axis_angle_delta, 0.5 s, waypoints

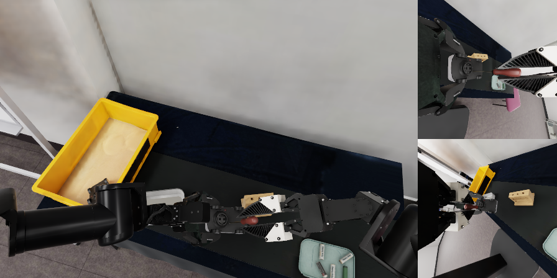R 429 4 285, -12 72 -69, -88 -40 -26, 22. L 444 69 190, 37 -63 -69, -93 -30 -21, 76. Camera 179 20 1058, 51 17 -84, 31 -95 0

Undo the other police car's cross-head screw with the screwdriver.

right position: 0.0 -0.1 0.0; rotation: -0.06 -0.45 0.89 10.2; gripper: 0.0
left position: 0.0 0.0 0.0; rotation: -0.40 -0.84 0.37 0.1; gripper: 3.6
